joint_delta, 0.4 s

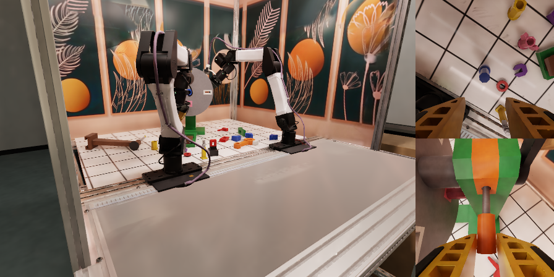R joints 11 111 113 -58 -31 -36, 458 -140 254, 38 59 -71, 83 -56 -2, 20. L joints -41 62 55 -79 -14 -75, 147 229 151, 21 14 -97, 55 -84 0, 42. Camera -667 608 328, 80 -54 -26, -55 -83 0

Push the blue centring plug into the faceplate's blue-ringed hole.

R521519523531486497498 L500500500500500500501
